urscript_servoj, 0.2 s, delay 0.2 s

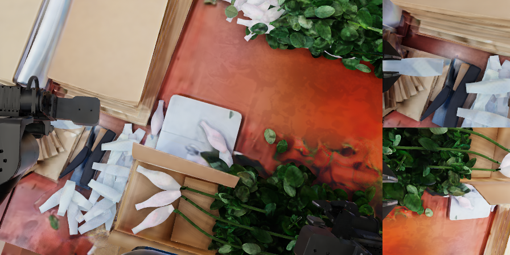R joints 39 -29 -6 -155 46 25 83, 259 -203 213, 33 37 -87, 94 -4 34, 24. L joints 19 36 -1 -125 -69 33 -103, 296 359 118, 2 9 -100, -97 -22 -4, 14. Camera 191 16 1002, 19 5 -98, 27 -96 0
servoj([0.6818, -0.5093, -0.1083, -2.7018, 0.8115, 0.4339, 1.4502]) # right
rq_move(199) # right
servoj([0.3377, 0.6222, -0.0202, -2.1892, -1.2103, 0.5679, -1.7994]) # left
rq_move(221) # left

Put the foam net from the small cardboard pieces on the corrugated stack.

servoj([0.1278, 0.8036, -0.0903, -2.0322, -0.8601, 0.3934, -1.7348]) # left
rq_move(223) # left
